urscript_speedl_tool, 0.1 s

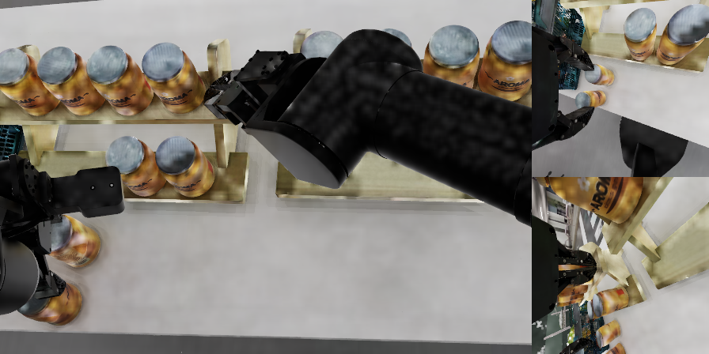R -200 701 403, -56 69 46, -63 0 -78, 0. L -434 734 199, -21 98 -4, 20 0 -98, 85. Camera 853, -18 92 36, 98 19 0

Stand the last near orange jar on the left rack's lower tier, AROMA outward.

speedl(in_tool([0.000, 0.000, 0.000, 0.00, 0.00, 0.00]), a=5) # right
rq_move(255) # right
speedl(in_tool([-0.086, 0.046, 0.046, -0.11, 0.05, -0.52]), a=5) # left
rq_move(32) # left
